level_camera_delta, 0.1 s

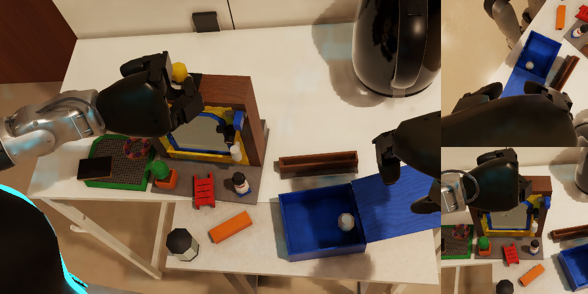R 119 520 210, -30 94 -19, -49 2 87, 32, tips -30 63 127, -27 102 122, -56 44 54. L -156 474 385, 33 34 88, 91 13 -39, 21, tips 7 72 130, 3 99 133, 43 41 59. Camera 708, -17 86 48, 98 20 0

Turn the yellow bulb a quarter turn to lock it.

R500500500500500500499t500500500i500500500m500500500 L500501501498521499479
